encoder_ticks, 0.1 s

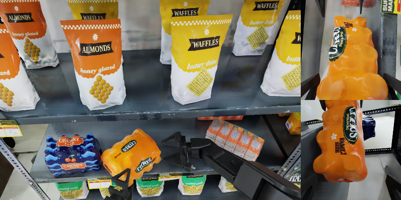R joints -45 23 65 -54 38 -9 -57, 512 -36 87, 7 99 -13, 15 12 98, 100. L joints -2 -24 -31 95 -66 7 -4, 410 113 60, 90 -44 -5, -8 -5 -100, 90. Camera -14 29 869, 73 -1 -68, -4 -100 -2
1535,2314,2791,1435,2477,1941,1395,100,2022,1773,1693,3128,1302,2130,2000,90

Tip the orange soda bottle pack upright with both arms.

1535,2305,2794,1431,2480,1943,1397,100,2032,1757,1713,3175,1363,2069,1998,60
